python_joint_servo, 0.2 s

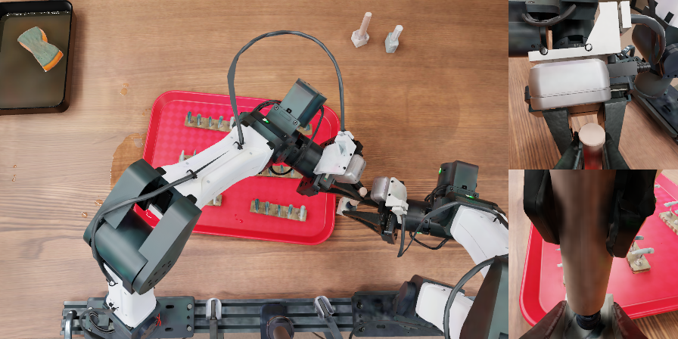R joints -17 77 21 -34 -67 -85, 187 -152 83, 29 87 -39, 94 -34 -6, 28. L joints -43 111 73 -22 66 53, 197 -144 156, -48 -81 -34, -87 48 9, 13. Camera 20 34 891, 29 -1 -96, -3 -100 0
right.servo_j([-0.297, 1.338, 0.373, -0.585, -1.169, -1.486])
right.gripper.move(0.028)
left.servo_j([-0.750, 1.941, 1.277, -0.392, 1.157, 0.923])
left.gripper.move(0.013)

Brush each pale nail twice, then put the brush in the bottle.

right.gripper.move(0.000)
left.servo_j([-0.748, 1.956, 1.284, -0.393, 1.149, 0.916])
left.gripper.move(0.000)
